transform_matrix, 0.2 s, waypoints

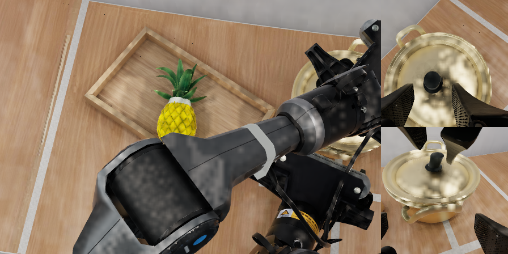R 282 -117 72, 83 -28 -47, -30 -95 3, 100. L 367 -146 122, 47 -20 -86, -66 -73 -19, 44. Camera -53 22 911, 40 6 -92, 15 -99 0
right matrix: 0.461 -0.304 0.834 0.282 -0.119 -0.952 -0.281 -0.117 0.880 0.030 -0.475 0.072; gripper: 0.100
left matrix: 0.589 -0.657 0.472 0.367 -0.653 -0.730 -0.201 -0.146 0.477 -0.189 -0.859 0.122; gripper: 0.044

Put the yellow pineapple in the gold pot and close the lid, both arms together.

right matrix: 0.458 -0.296 0.838 0.301 -0.144 -0.955 -0.258 -0.120 0.877 -0.002 -0.480 0.060
left matrix: 0.592 -0.655 0.469 0.380 -0.638 -0.737 -0.224 -0.150 0.492 -0.167 -0.854 0.106; gripper: 0.042
